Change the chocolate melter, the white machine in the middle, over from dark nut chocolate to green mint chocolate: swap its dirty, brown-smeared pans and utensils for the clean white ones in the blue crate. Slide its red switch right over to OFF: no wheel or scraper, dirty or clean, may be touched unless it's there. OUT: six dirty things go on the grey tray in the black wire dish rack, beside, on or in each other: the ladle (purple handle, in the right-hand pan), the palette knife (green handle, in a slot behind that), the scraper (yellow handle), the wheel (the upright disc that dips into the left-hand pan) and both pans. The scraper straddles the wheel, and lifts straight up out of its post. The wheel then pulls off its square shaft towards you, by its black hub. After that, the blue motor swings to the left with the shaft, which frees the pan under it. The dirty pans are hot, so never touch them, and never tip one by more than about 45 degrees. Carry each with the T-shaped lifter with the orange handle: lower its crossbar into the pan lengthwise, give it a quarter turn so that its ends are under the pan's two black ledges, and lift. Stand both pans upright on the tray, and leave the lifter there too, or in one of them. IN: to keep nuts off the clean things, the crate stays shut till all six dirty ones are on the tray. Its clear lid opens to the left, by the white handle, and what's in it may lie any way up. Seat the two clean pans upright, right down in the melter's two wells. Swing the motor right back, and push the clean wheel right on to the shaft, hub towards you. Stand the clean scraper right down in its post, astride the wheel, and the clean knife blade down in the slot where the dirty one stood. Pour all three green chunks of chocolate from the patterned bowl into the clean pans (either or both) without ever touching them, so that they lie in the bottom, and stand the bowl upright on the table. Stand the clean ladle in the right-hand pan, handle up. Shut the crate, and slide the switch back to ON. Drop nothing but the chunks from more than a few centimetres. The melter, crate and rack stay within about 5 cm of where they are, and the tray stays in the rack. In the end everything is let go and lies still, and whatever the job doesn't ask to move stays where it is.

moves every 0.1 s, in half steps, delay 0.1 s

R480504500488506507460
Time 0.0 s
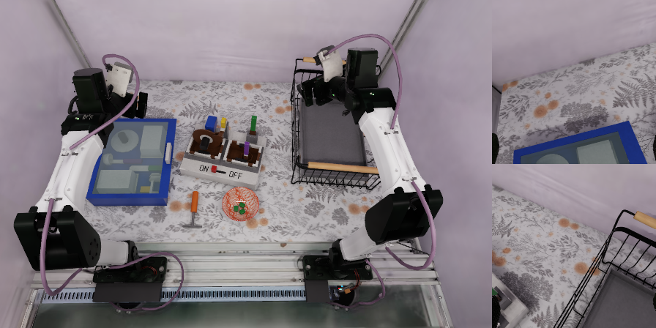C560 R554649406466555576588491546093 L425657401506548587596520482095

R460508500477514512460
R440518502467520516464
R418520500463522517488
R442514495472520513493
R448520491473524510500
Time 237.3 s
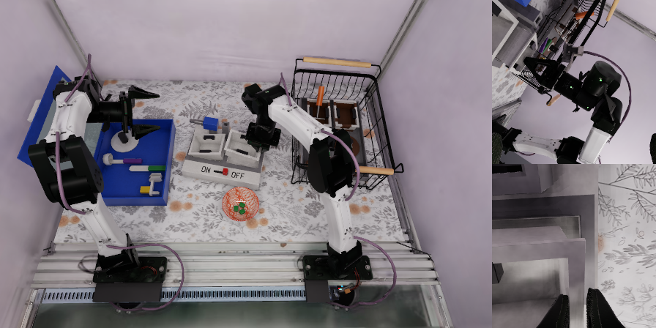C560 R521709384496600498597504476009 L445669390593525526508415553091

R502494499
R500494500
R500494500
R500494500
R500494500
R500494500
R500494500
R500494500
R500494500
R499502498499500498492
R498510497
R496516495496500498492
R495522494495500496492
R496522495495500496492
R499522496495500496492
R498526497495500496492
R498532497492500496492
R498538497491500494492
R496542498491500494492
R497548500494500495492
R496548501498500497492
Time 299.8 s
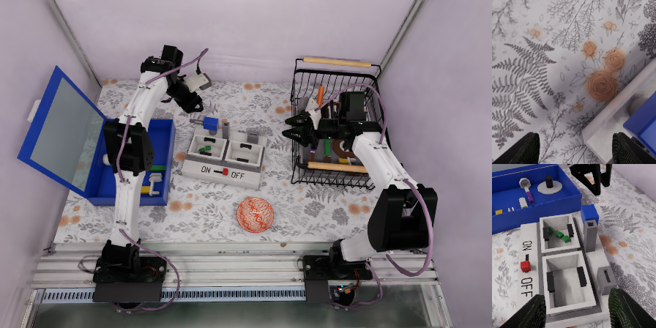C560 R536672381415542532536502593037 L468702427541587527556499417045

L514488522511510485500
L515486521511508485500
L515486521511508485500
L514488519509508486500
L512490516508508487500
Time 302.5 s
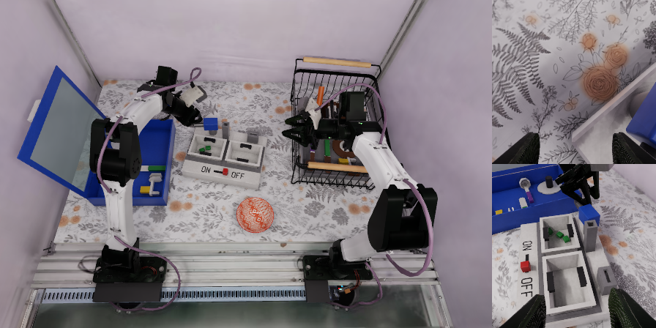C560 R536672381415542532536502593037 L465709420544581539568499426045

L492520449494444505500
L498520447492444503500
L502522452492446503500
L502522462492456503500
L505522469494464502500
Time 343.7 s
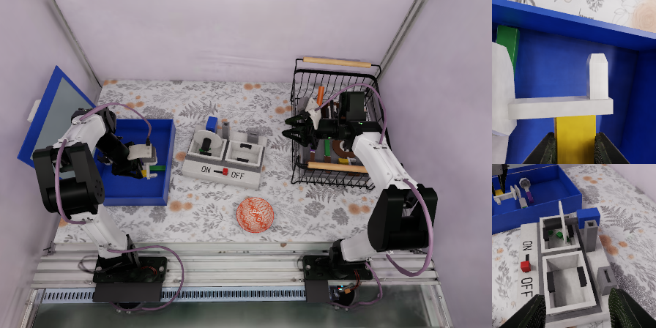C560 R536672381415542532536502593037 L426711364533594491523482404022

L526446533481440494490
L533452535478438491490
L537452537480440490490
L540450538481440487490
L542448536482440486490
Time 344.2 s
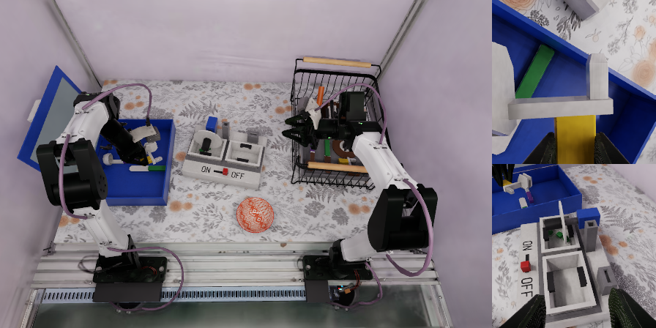C560 R536672381415542532536502593037 L432703372538592492555470422022

L542450536481440484490
L544450537480440483490
L547450537479440481490
L547450537479442481490
L547450537479442481490
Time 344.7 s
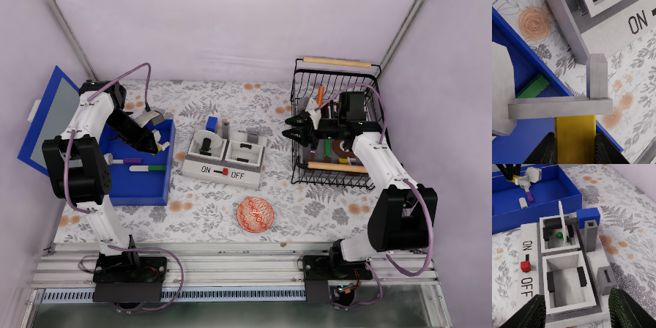C560 R536672381415542532536502593037 L439697378546588494573458446022

L549450536477444479490
L549450536475444479490
L550450535475446479490
L549450533473446477490
L551450532473448477490
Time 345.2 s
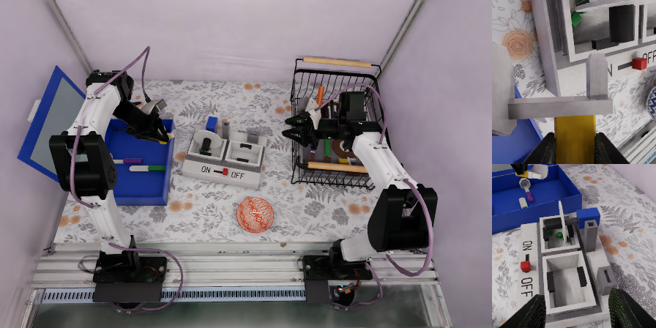C560 R536672381415542532536502593037 L447692384555583497581445479022

L550450530471448477490
L549450533471450477490
L551450532469452475490
L551448529468454476490
L553448528467454475490
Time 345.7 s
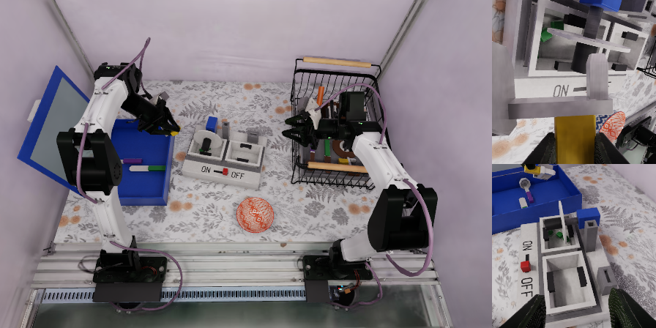C560 R536672381415542532536502593037 L456687389565576498576436514022

L552448527467456475490
L551448525464456474490
L551448525464458474490
L551448525463460473490
L552448524461462474490
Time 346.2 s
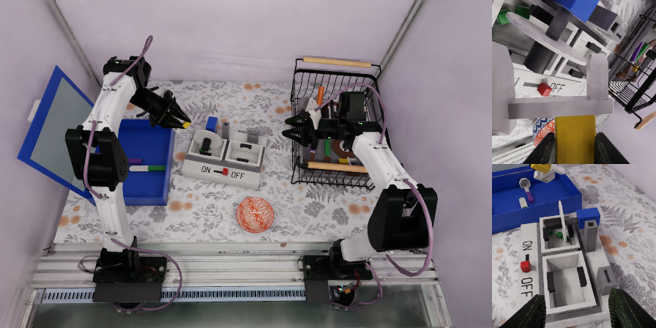C560 R536672381415542532536502593037 L465682392573568497561437548022

L552448524461464474490
L551448522459464475490
L550450520458466474490
L550450520458468474490
L549450523458470474490
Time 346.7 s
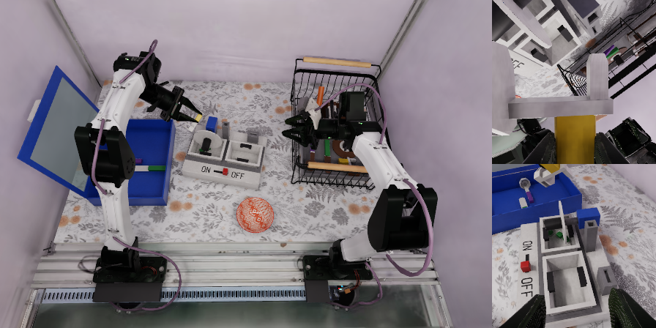C560 R536672381415542532536502593037 L474678394581559496541449575022

L549452523458470474490
L549452523457472475490
L548452522457474475490
L548454524457476475490
L548458524457478475490
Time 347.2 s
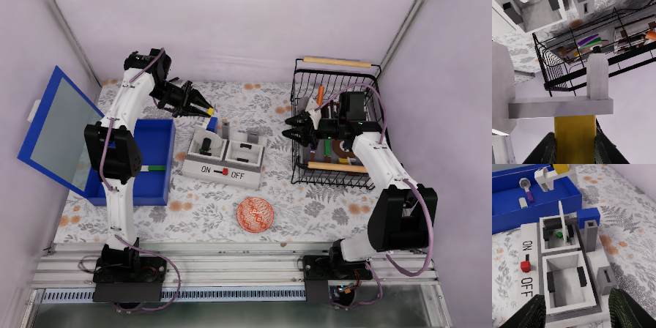C560 R536672381415542532536502593037 L483675396587549493523472593022

L547464530457480475490
L546468536461482474490
L537484537472486476490
L528496534485490479490
L518498531496494481490
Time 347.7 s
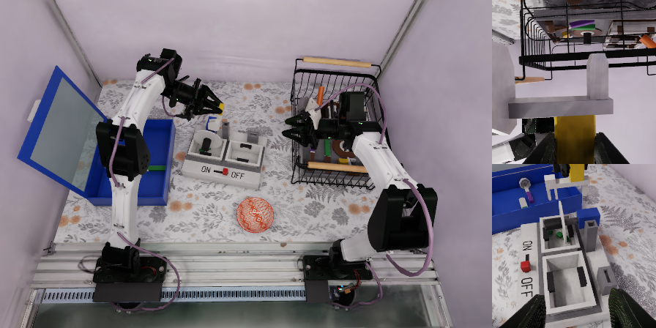C560 R536672381415542532536502593037 L490676401592539492511496599022

L511506522499496486490
L508508514502498489490
L503508508503500490490
L504502505506502491490
L502496503508502491490
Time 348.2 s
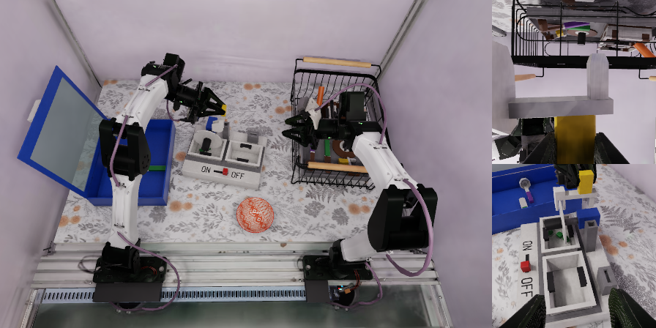C560 R536672381415542532536502593037 L491681403593536492508500600022

L501498502507502492490
L500502500507502492490
L501494502507502492490
L501488502508502491490
L502480503511502492490
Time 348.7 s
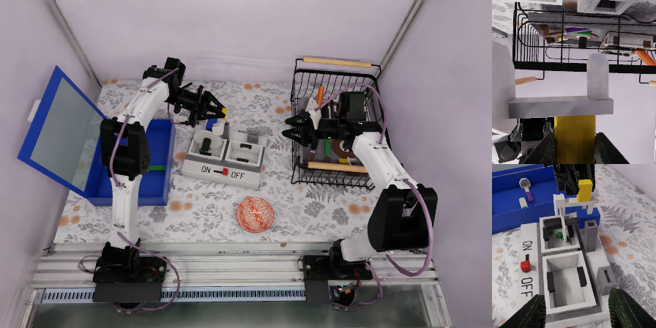C560 R536672381415542532536502593037 L491684402593536492508502600022

L502480503510502493490
L501478502510502493490
L501478502510502493490
L501478502510502493490
L501482502508500494490
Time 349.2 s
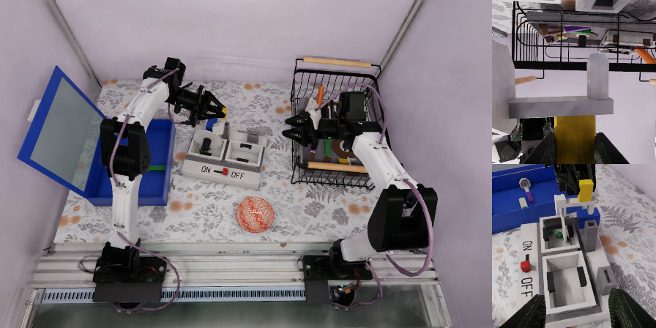C560 R536672381415542532536502593037 L492683403593535492508500600022

L500484500506500495490
L499486498
L499480498
L498478497
L498480497
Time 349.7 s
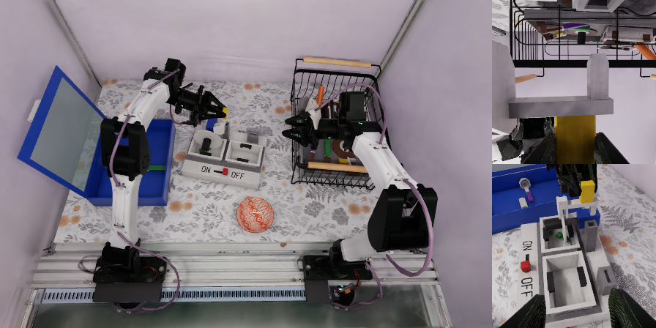C560 R536672381415542532536502593037 L492684403594533492509498600022

L498486497
L499494498
hold
L500508500
L500506500
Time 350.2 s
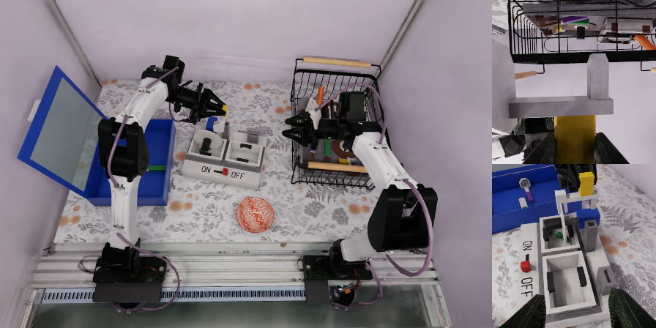C560 R536672381415542532536502593037 L492681403594533493509497600022

L500506500
L500506500
L500506500
L500506500
L500506500
L500506500
L498512504
L495520506
L496526505
L499530506
L501532504
L500524507
L500522507
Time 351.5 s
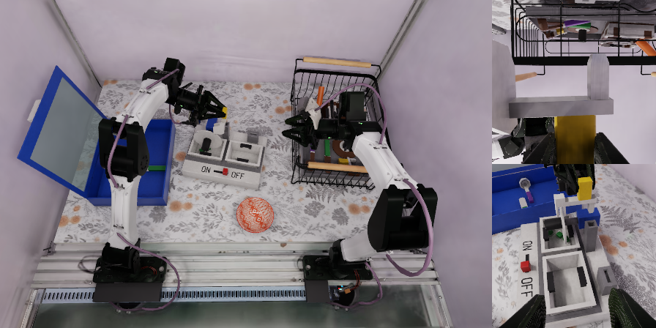C560 R536672381415542532536502593037 L492683402594533492509499600022

L500522507
L500526507
L500528507
L500528507
L500524507
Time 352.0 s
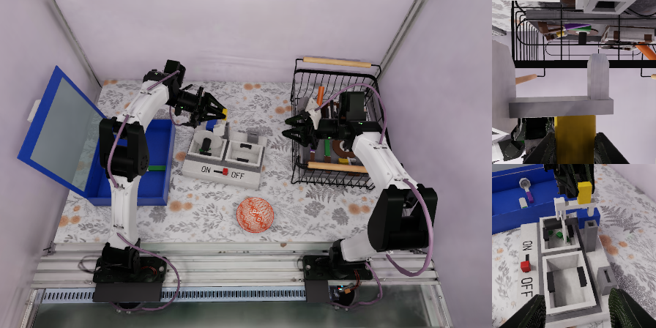C560 R536672381415542532536502593037 L492685402594533492509499600022

L500520507
L500516507
L500516507
L500516507
L500516507
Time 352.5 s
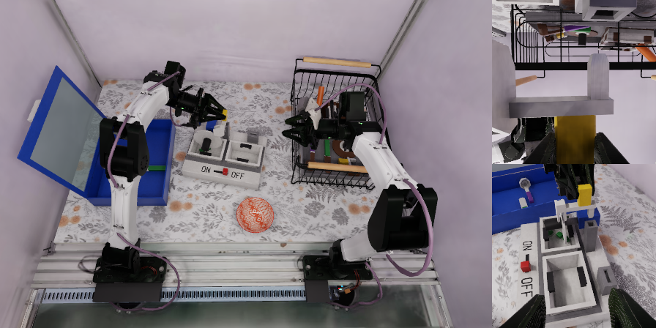C560 R536672381415542532536502593037 L492685402594533492509498600022

L502516506
L501516504
L501516504
L500514503
L500510503
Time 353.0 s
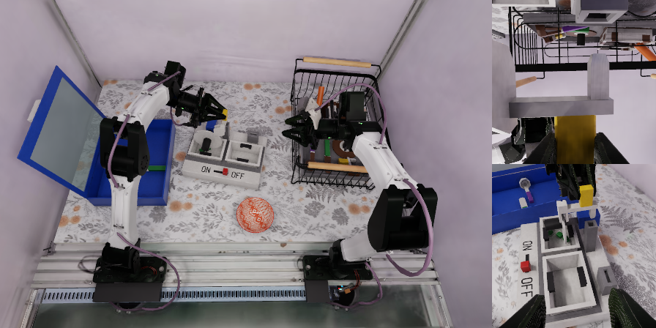C560 R536672381415542532536502593037 L492687403594533492509497600022

L500504500
hold
L500494500
L500494500
L500494500
L500494500
L500496500
L500496500
L500494500
L500496500
L494496499
L490498500500498500490
L490504500
L491508502
L492516499
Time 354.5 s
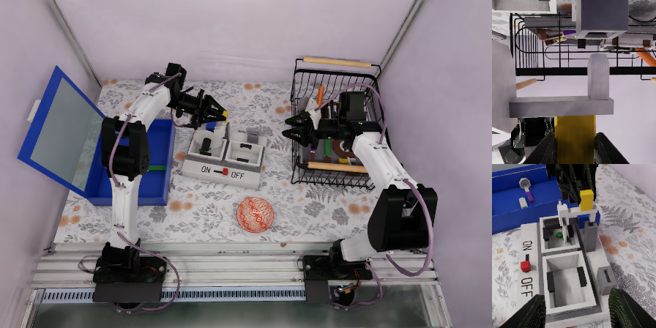C560 R536672381415542532536502593037 L492689403594533492509498600022

L491518502
L491514502
L494506502
L496510501
L496516501
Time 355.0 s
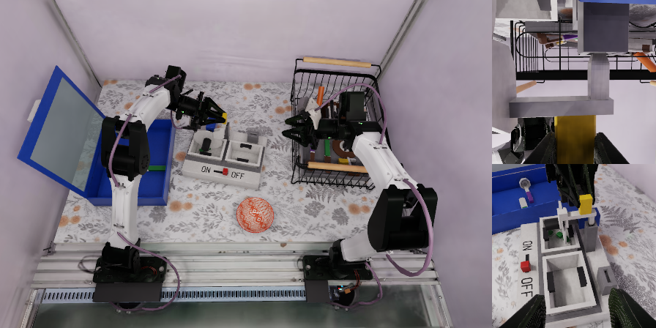C560 R536672381415542532536502593037 L492691403594533492509498600022

L496522501
L496524501
L496524501
L496524501498500501490
L496524501
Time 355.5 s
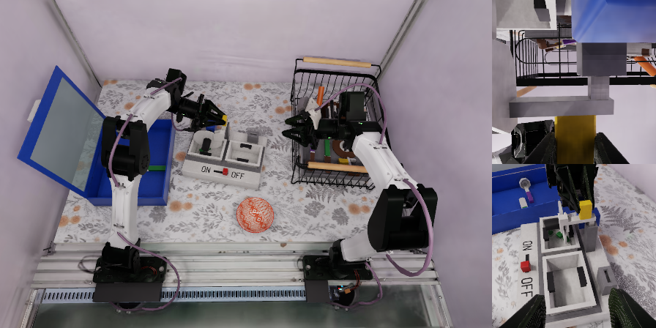C560 R536672381415542532536502593037 L492694403594533493509497600022

L496528501
L496534501496500501490
L494536502
L494534502
L496528501
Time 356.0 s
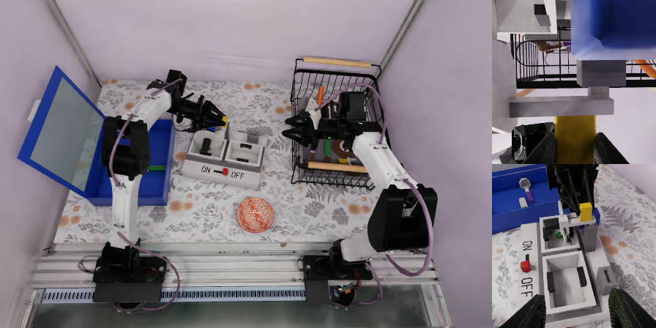C560 R536672381415542532536502593037 L492695403594533492509498600022

L496522501
L496520501
L496520501
L496516501
L496514501
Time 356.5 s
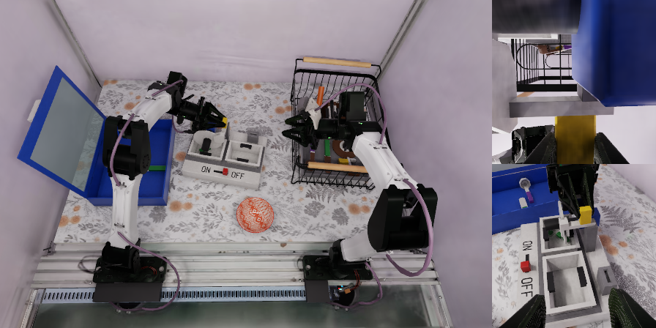C560 R536672381415542532536502593037 L492696403594533492509498600022

L496514501
L496512501
L496512501
L497512500
L497512500
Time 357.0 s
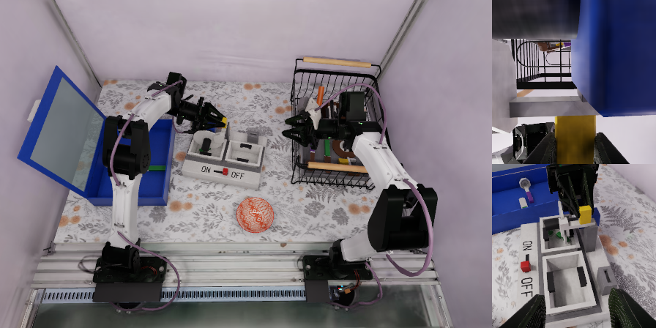C560 R536672381415542532536502593037 L491696403595531492510498600022

L497512500
L497512500
L497512500
L497512500
L498512501
L498510501
L497510500
L497508500
L497508500
L498508501
L498508501
L498508501
L498508501
L498508501
L498508501
L498508501
L498508501
L498508501500500503514
L498506501500500503511
L498506501500500503509
L506490495499502496500
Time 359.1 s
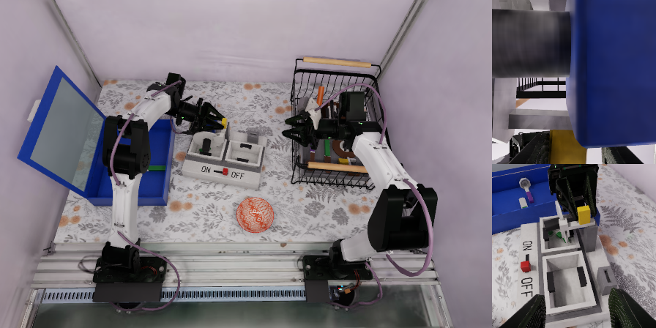C560 R536672381415542532536502593037 L489700404594534493508500600033

L511480495504504495500
L514468495505504489500
L512470496505504489500
L512470496505504489500
L483460487500506490500
L456452480497506490500
L457450482497506490500
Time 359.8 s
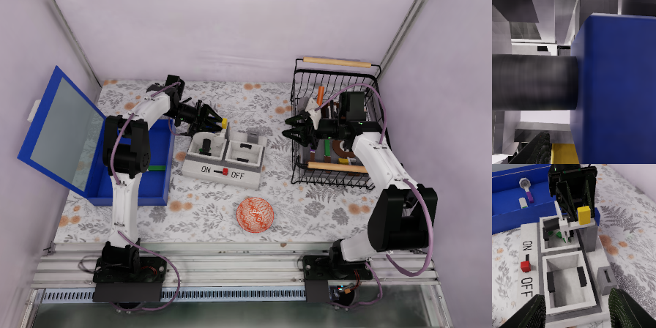C560 R536672381415542532536502593037 L488702403592537492509500600032

L449438498512506486500
L445426513527506483500
L451418518547510483500
L455416516560512483500
L459420505562514487500
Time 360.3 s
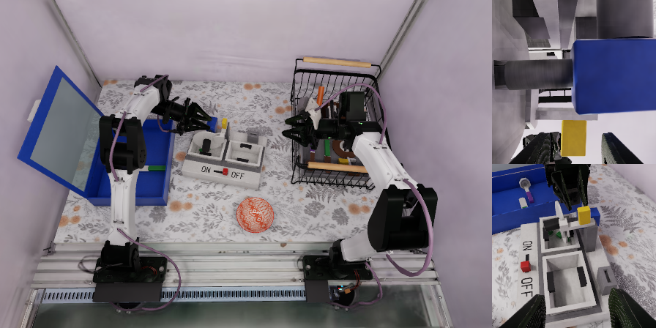C560 R536672381415542532536502593037 L476700405592538492513491599032

L466422500565516490500
L470422497566520496500
L472422496568520497500
L472420493570522501500
L473420490570522501500
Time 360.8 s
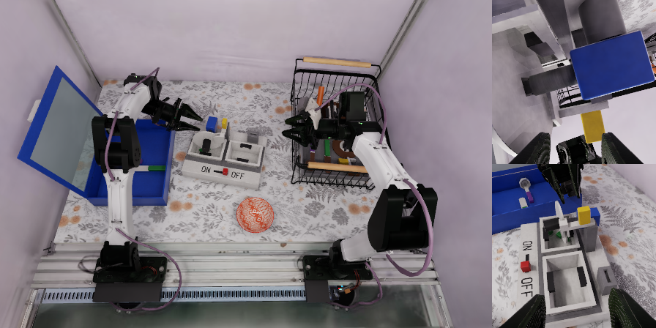C560 R536672381415542532536502593037 L470702403590544491525467591032

L472416486570524503500
L474412482570526503500
L475414479568528505500
L475418476566530506500
L477426475563530508500
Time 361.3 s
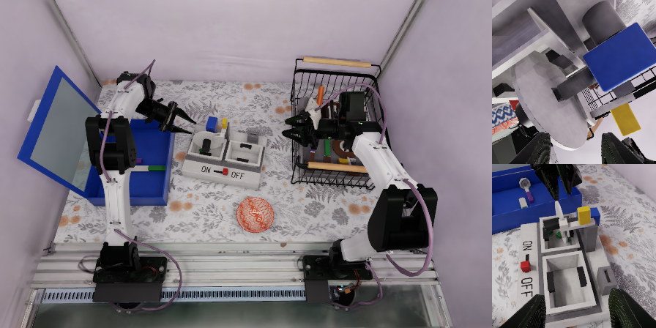C560 R536672381415542532536502593037 L464702400584554489543447573032

L477428475562532507500
L477430475562534507500
L478432477562534507500
L477434475559536506500
L477436475558536507500
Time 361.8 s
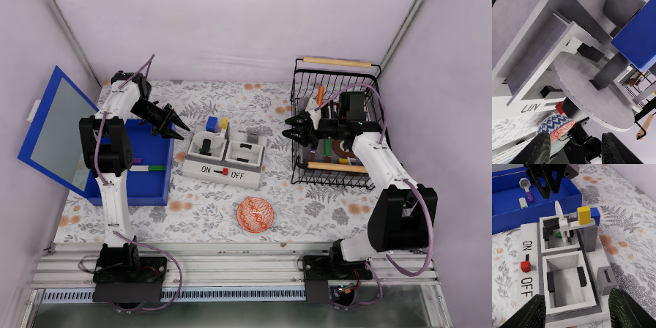C560 R536672381415542532536502593037 L458703394575564485562439549032

L479436478558538507500
L479440475556538509500
L479440475555540507500
L479442478555540507500
L479444481554542505500
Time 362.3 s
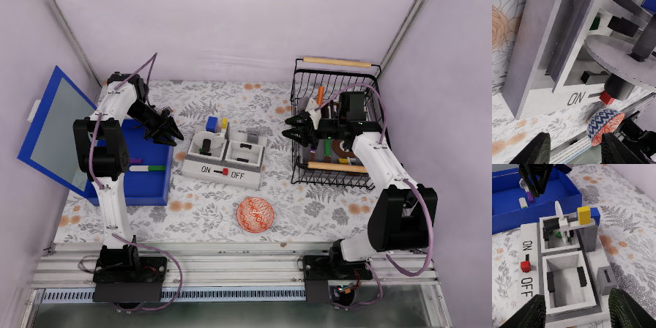C560 R536672381415542532536502593037 L453704388564574481577439519032

L479448481552542507500
L480450483551544505500
L480452483549544506500
L482452486551546505500
L483454487549548506500
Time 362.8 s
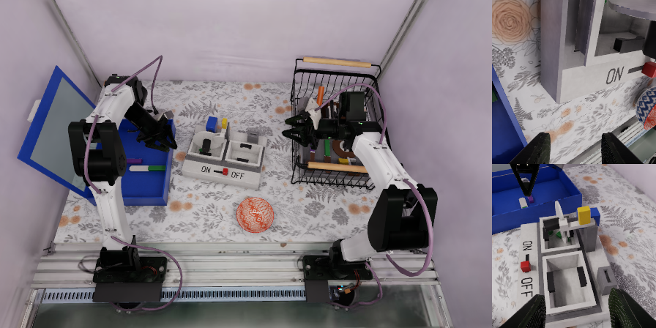C560 R536672381415542532536502593037 L448705381552582477583445488032

L483456490549548506500
L485458493548548504500
L485460493548548504500
L488462497545550504500
L489462498545550504500
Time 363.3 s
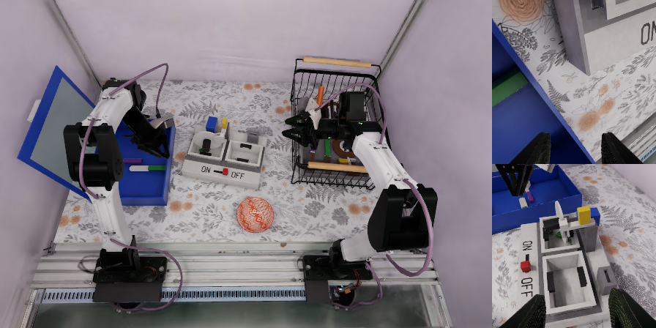C560 R536672381415542532536502593037 L442707375538589475579454458032

L488464501545552504500
L488466501542552504500
L490468503542552504500
L492468506540552503500
L493472508540552503500
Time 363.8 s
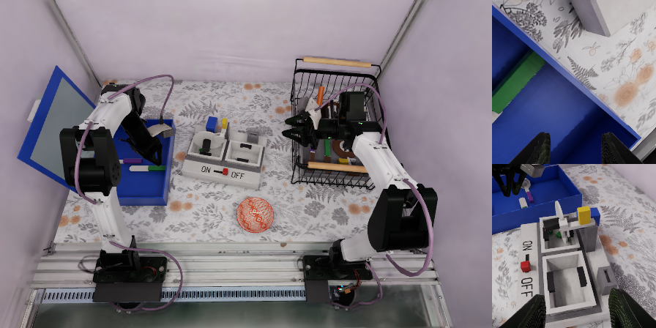C560 R536672381415542532536502593037 L437710371524594475565465432032

L494472512540554503500
L495474514540554503500
L499474518538554502500
L499476523538554502500
L501480529538554502500
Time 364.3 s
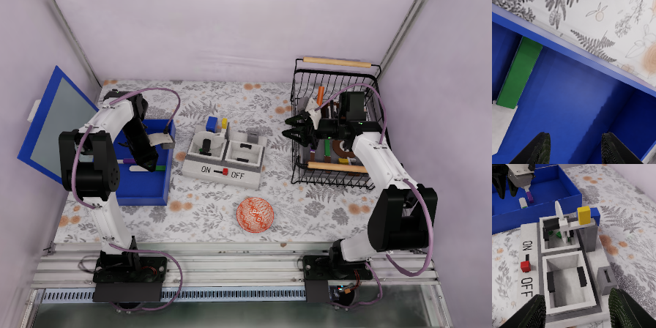C560 R536672381415542532536502593037 L433713369511597477541475413032

L502482533538554502500
L507482540538552502500
L510480547540548500500
L514476547538540497500
L518474544534530495500
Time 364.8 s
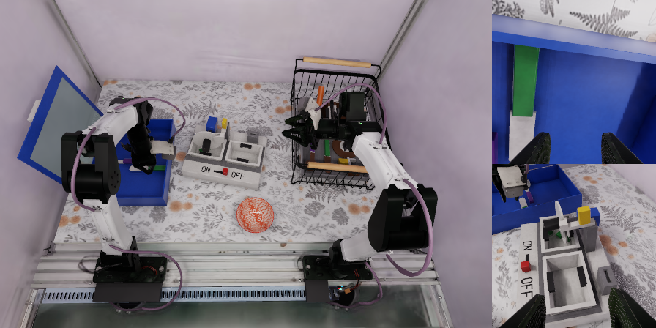C560 R536672381415542532536502593037 L430718370499599483515483403032

L519472543532524494500
L521472542530522493500
L524472539528520491500
L524472539528520491500
L525470534526514491500
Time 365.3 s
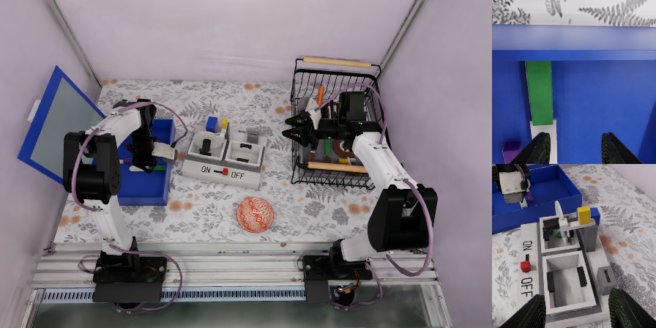C560 R536672381415542532536502593037 L430721373495599489501489401032

L522466531523510491500
L524462529522504489500
L523462528522502489500
L523460528521502487500
L523460525521502487500
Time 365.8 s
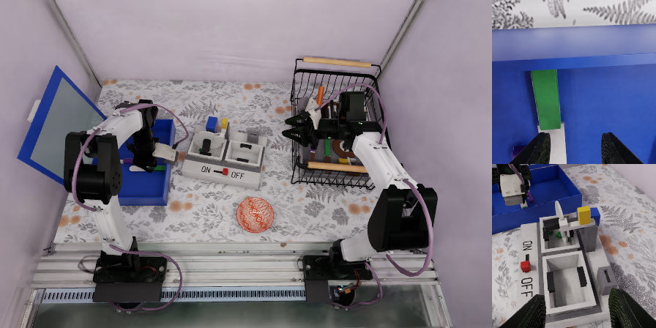C560 R536672381415542532536502593037 L430721374494599491499491400032

L521462522519502489500
L520468517515500489500
L515480511508500491500
L509496506502500493500
L504502502
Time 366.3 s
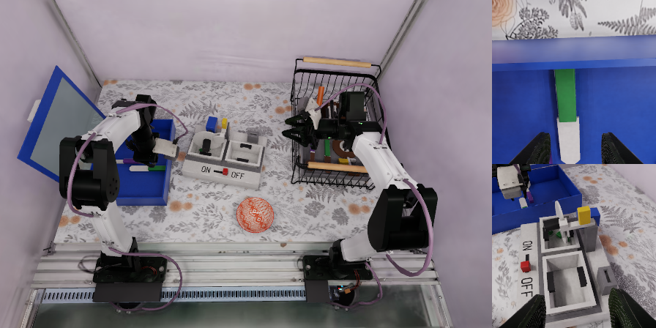C560 R536672381415542532536502593037 L433716376499600498497498400032

L500502503
L498502504
L497502502
L498502504
L498502504
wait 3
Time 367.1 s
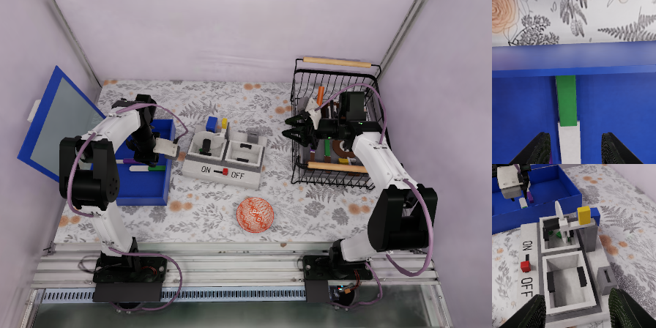C560 R536672381415542532536502593037 L434716376500600499497499400032

L500504500
L499506498
L499506498
L498510501498498501495
L500516503498498501495
L501518504
L502520506498496501500
